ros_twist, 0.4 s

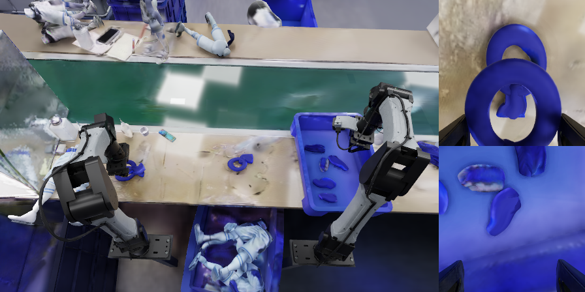R 368 -436 152, -2 1 -100, 96 -29 -2, 70. L 269 408 80, 1 0 -100, 98 19 1, 67. Camera -107 48 922, 50 1 -87, 3 -100 1

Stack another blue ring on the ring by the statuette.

right_twist: {linear: {x: 0.000, y: 0.000, z: 0.000}, angular: {x: 0.00, y: 0.00, z: 0.00}}
right_gripper: {position: 0.070}
left_twist: {linear: {x: -0.002, y: 0.016, z: -0.043}, angular: {x: 0.00, y: 0.02, z: 0.05}}
left_gripper: {position: 0.026}
